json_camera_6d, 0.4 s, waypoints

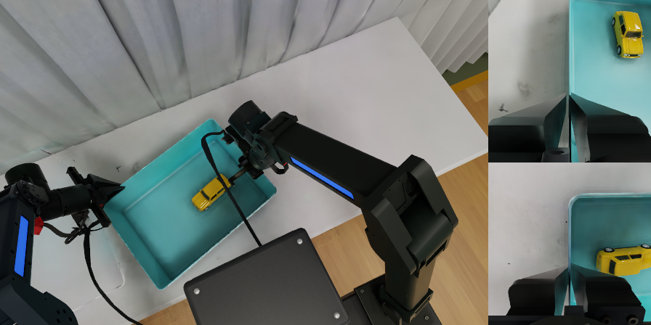R 24 12 770, -15 27 95, -76 58 -29, 3. L -288 59 747, 59 -15 79, 64 68 -35, 2. Camera 844, 0 -31 -95
{"right": {"position": [0.024, 0.012, 0.770], "rotation": [0.629, 0.768, -0.117, -0.762, 0.581, -0.286], "gripper": 0.003}, "left": {"position": [-0.288, 0.059, 0.747], "rotation": [0.484, -0.716, -0.503, 0.643, 0.681, -0.351], "gripper": 0.002}}

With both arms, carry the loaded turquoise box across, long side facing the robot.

{"right": {"position": [0.148, -0.035, 0.775], "rotation": [0.549, 0.829, -0.107, -0.820, 0.510, -0.257], "gripper": 0.000}, "left": {"position": [-0.167, -0.021, 0.758], "rotation": [0.511, -0.650, -0.563, 0.566, 0.747, -0.348], "gripper": 0.000}}
